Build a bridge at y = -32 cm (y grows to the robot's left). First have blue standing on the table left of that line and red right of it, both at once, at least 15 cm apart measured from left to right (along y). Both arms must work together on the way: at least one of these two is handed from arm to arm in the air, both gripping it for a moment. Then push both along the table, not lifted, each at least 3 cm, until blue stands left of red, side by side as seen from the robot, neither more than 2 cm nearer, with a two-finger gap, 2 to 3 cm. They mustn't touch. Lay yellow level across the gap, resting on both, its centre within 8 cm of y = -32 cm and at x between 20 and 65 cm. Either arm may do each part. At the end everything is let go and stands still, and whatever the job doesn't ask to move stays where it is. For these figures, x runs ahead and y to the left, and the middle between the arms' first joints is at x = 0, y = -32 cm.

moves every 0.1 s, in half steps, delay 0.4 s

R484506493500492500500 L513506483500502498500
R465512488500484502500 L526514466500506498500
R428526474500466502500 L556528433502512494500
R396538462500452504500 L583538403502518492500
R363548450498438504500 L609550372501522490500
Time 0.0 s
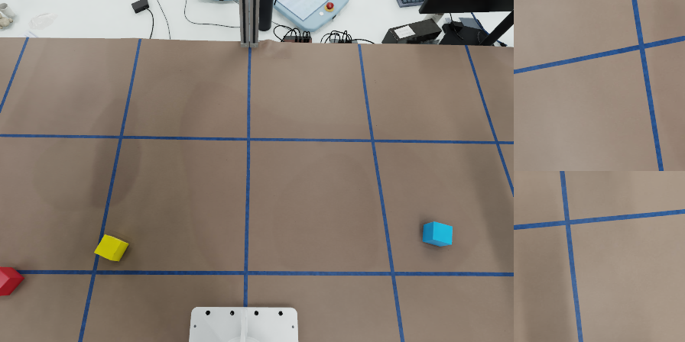C569 R711645310508600496599492489088 L281643321481598493597517483087

R340556439498428506500 L626558351501526488500
R326562434498420506500 L637562336501528488500
R318564430498416506500 L644564327501528486500
R314564429498414506500 L646564325501528486500
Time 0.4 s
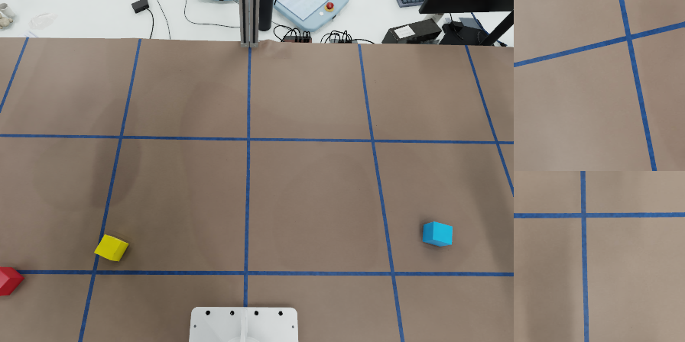C569 R699649306507600497599493507088 L289648310484599495596515477087

R312566429498414506500 L648564323501530486500
R311566427498414506500 L648564321501530486500
R311566427498414506500 L648564321503530486500
R315564426498416506500 L644562323503528486500
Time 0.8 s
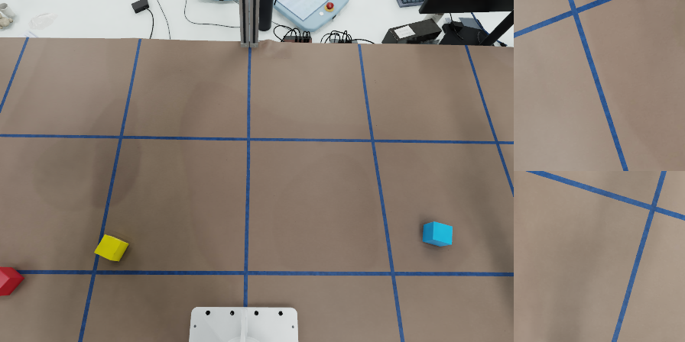C569 R681656299506600498593495536088 L304656292488599496594511467087

R318564428498416508500 L642560328503528486500
R336556435500424506500 L629554344501524486500
R352550442500432506500 L616548359501522486500
R383540455500446506500 L594536388501518488500
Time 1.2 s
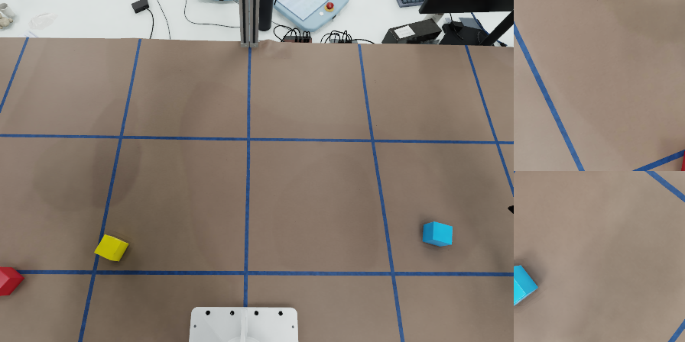C569 R656665289504600499571498570088 L324666269493600499589506454087

R408532463500458504500 L573528412499514490500
R438520475500472502500 L549516441500510494500
R459512486500484502500 L530510464500506496500
R476506493500490502500 L517504481
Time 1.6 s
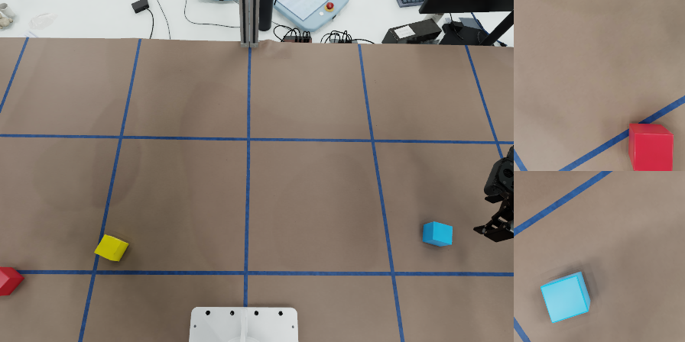C569 R638672282501600500549499587088 L338672251498600500584502446087

R486502497 L510502491
R492500498 L506500496
R494500500
R496498500
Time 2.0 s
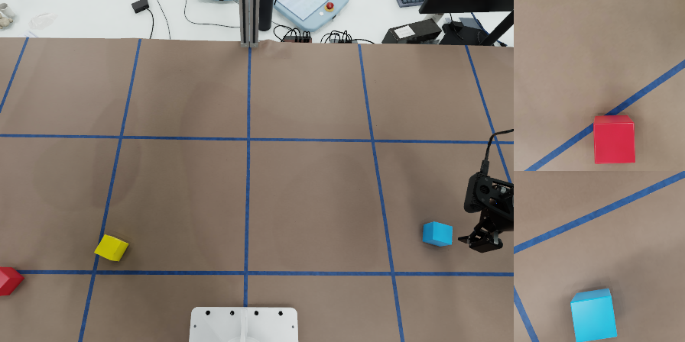C569 R633674280501600500541500591088 L342674246500600500582500443087

hold
hold
hold
hold
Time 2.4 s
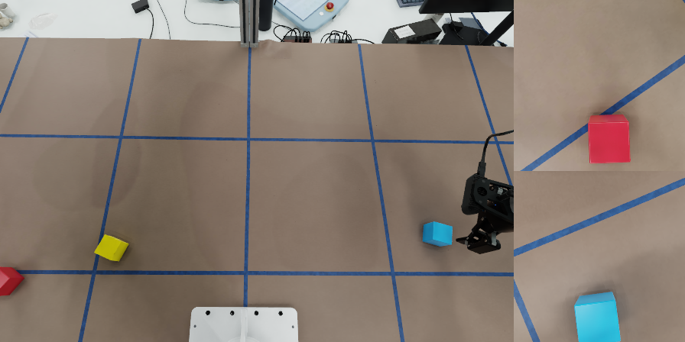C569 R632674280500600500540500592088 L343674245500600500582500443087

hold
R500518494500496500500 L504518508500498500500
R497534486500490500500 L509536512
R495570480500482498500 L513572515500494500500
R495598476500474498500 L517602519500492500500
R495608480500478498500 L513612515500494500500
R497610486500484500500 L511612511
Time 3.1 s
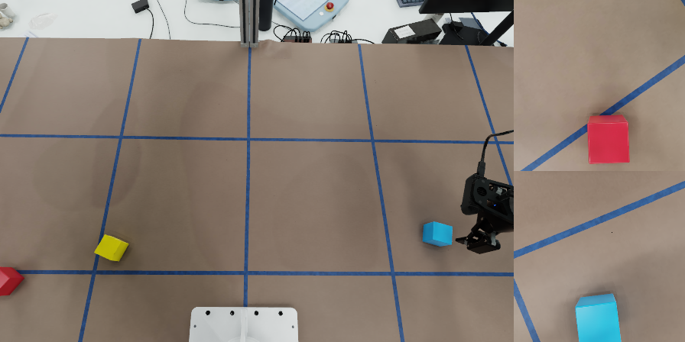C569 R631674280500600500539500592088 L343674246500600500582500443087

R499594490500490500500 L506596506
R500578494 L506578504
R502552496500498500460 L504554502500498500460
R502532498500500500460 L504534500500500500460
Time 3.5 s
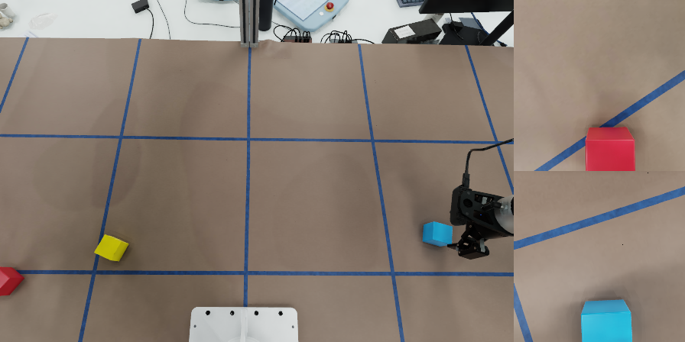C569 R630687277500600500529500596088 L344687248500600500584500445087

R502514498500500500460 L504516500500500500460
R502504500 L502504500
R502500500500500500460 L502500500500500500460
R502500500500500500460 L502500500500500500460
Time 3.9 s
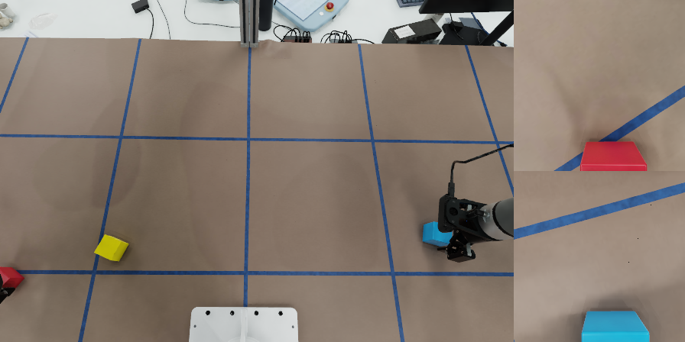C569 R630694277500600500528500596088 L345694248500600500584500446087

R502500500500500500460 L502500500500500500460
R502500500500500500460 L502500500500500500460
R500478500500500500460 L502480500500500500460
R500458500 L502460500
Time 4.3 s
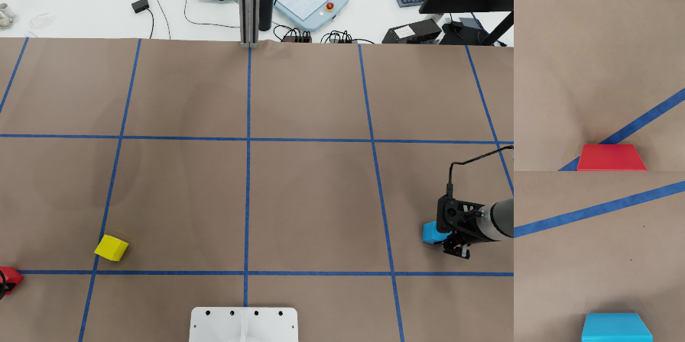C569 R630694277500600500528500596051 L345695248500600500584500446051

R484414503 L504418504
R468378506 L508384508500498500490
R423364512 L538364530500490500490
R383360521498498498490 L565354550500480500490
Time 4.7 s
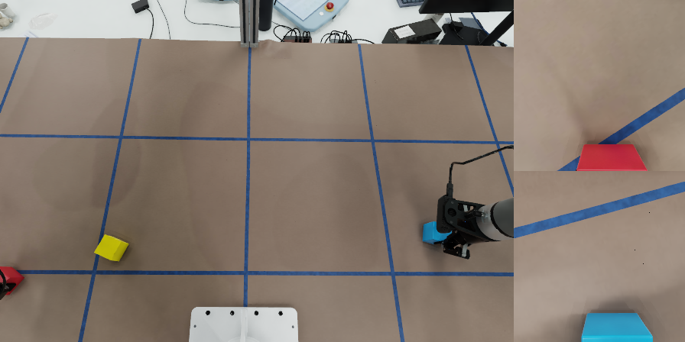C569 R630693277500600500528500596051 L345694248500600500584500446051

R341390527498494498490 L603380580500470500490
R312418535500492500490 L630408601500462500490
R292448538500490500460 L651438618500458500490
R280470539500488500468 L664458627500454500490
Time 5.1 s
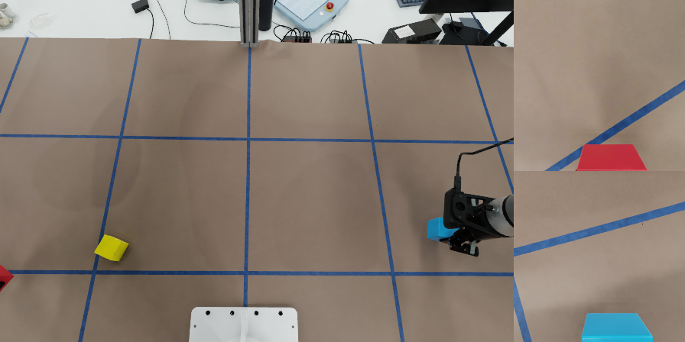C569 R624679278500600500528500596051 L348680250500600500585500448051

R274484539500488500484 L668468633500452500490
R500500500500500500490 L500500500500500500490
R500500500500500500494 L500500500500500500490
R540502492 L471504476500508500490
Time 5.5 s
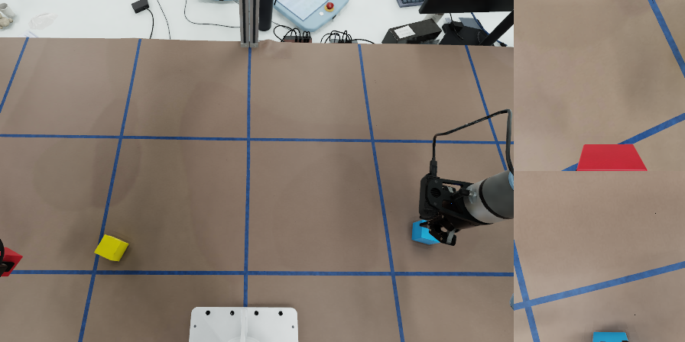C569 R601670282500600500524500597011 L363670262499600500592501462051

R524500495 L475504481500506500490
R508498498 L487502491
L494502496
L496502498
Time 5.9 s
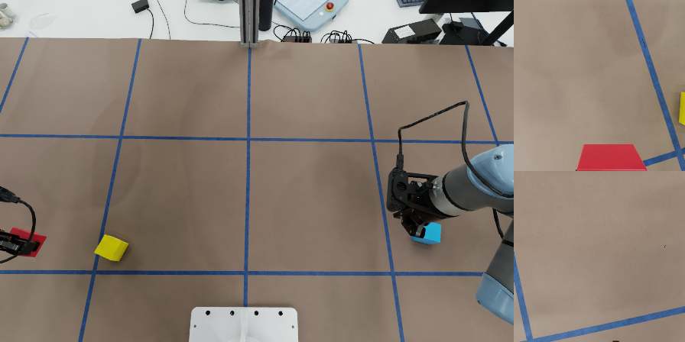C569 R594670284500600500523500597001 L370669268500600500595500468051

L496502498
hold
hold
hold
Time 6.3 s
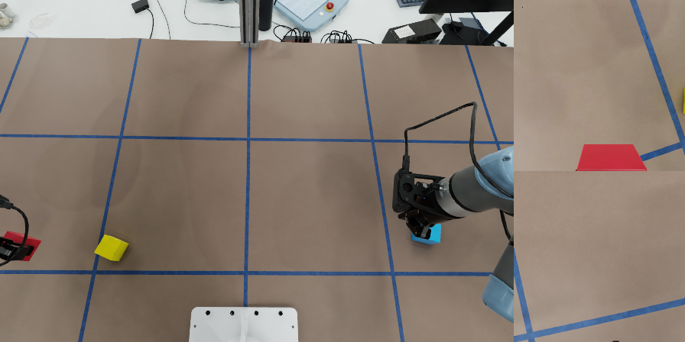C569 R594669284500600500523500597001 L369669267500600500594500467051

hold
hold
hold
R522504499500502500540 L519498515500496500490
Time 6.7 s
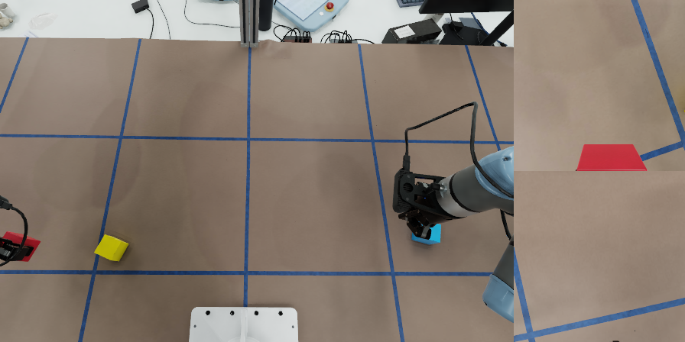C569 R595669284500600500523500597001 L368669266500600500594500467051

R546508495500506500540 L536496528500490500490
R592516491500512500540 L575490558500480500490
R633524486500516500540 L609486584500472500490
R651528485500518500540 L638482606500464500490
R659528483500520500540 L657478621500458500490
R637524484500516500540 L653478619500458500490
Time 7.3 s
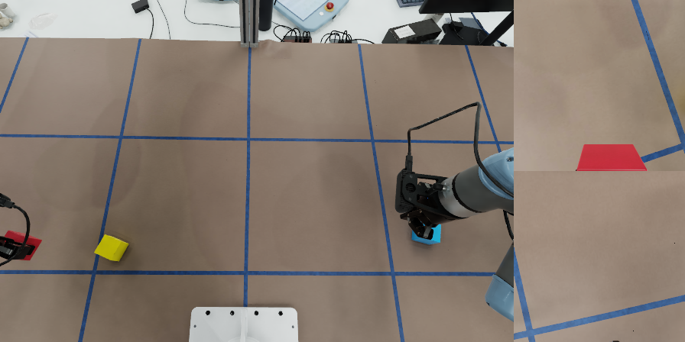C569 R598670283500600500524500597016 L370669268499600500595501469051

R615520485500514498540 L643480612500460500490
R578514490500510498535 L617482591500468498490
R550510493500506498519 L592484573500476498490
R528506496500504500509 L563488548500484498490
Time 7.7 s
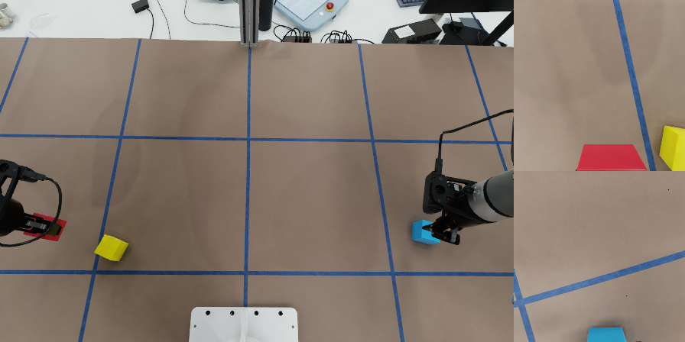C569 R615673282500600500532500595054 L387668281499600500599501484051

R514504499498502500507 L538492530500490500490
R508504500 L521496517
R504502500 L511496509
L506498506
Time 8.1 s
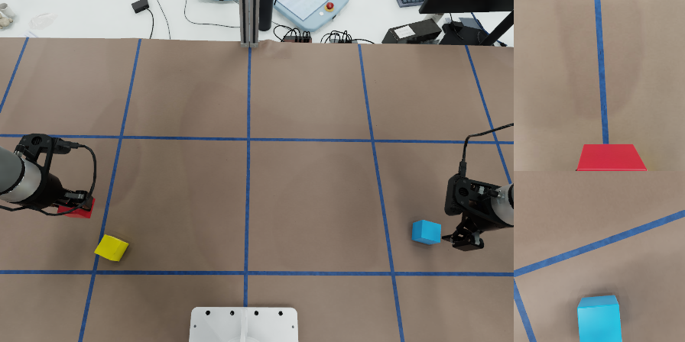C569 R624674281500600500535500594087 L401666292500600500600500497051

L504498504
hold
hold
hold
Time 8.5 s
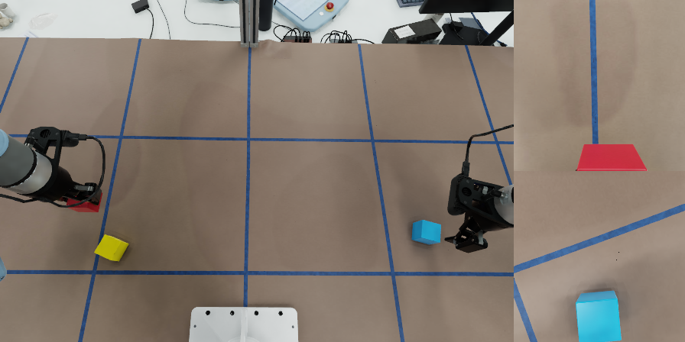C569 R625674280500600500536500593088 L403666293499600500600501499051

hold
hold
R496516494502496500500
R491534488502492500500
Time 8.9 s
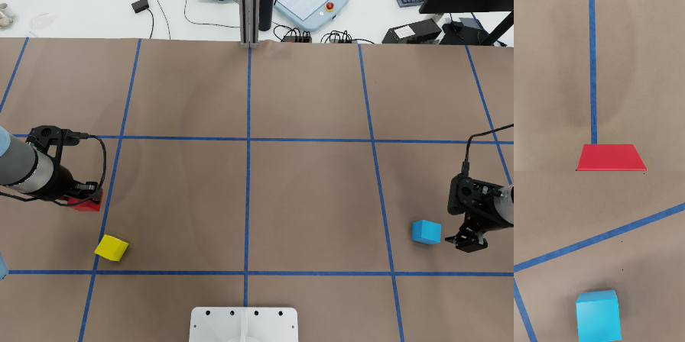C569 R625675280500600500535500594088 L403665294499600500600501499051

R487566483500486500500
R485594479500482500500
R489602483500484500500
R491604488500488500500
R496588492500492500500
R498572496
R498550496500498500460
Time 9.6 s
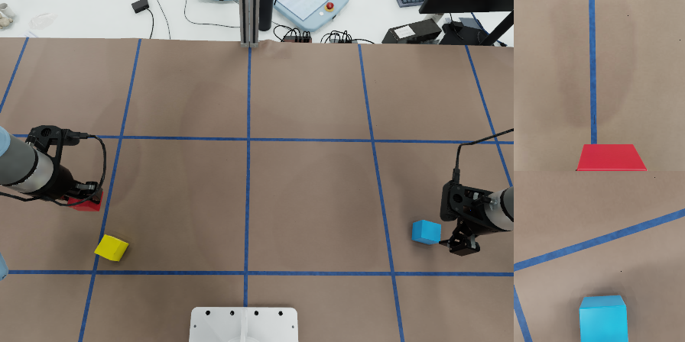C569 R624683279500600500530500595088 L403665294499600500600501499051

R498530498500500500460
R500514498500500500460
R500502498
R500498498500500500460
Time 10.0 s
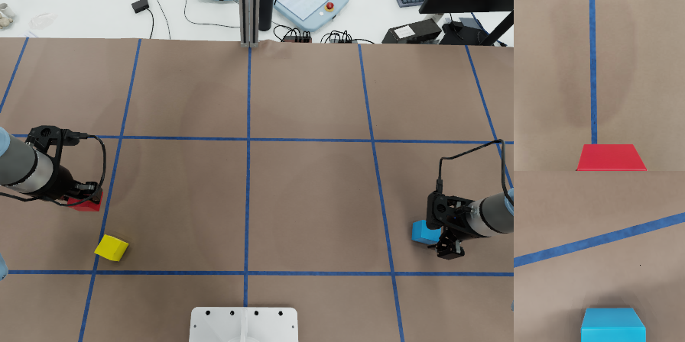C569 R623693278500600500527500596088 L403665294499600500600501499051

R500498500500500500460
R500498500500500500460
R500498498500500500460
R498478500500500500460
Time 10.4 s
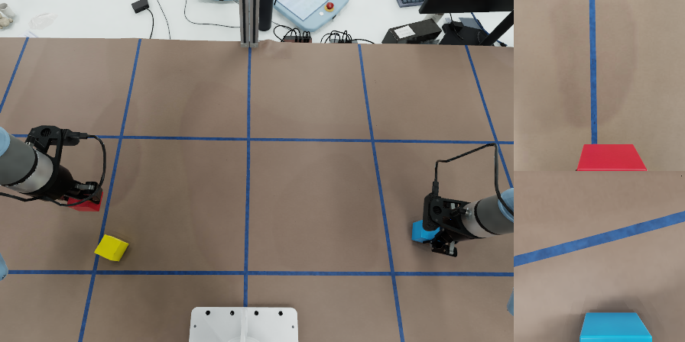C569 R623694278500600500527500596051 L403665294499600500600501499051

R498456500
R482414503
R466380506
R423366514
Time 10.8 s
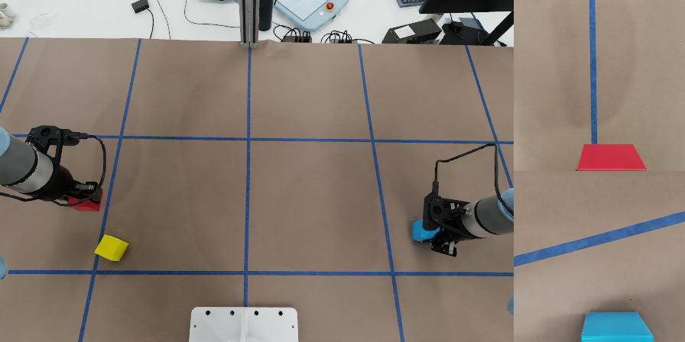C569 R623694278501600500527500596051 L403665294499600500600501499051

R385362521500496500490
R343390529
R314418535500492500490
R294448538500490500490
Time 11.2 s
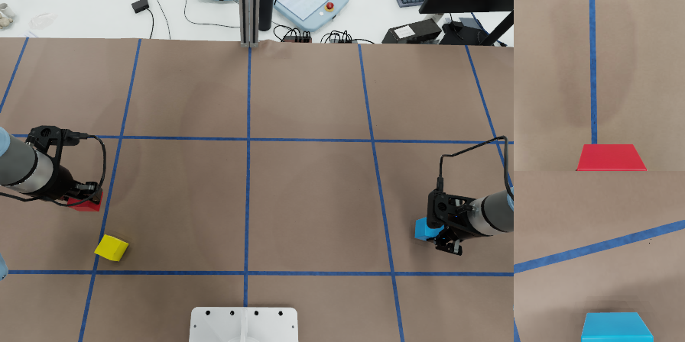C569 R620684278501600500527500596051 L403665294499600500600501499051

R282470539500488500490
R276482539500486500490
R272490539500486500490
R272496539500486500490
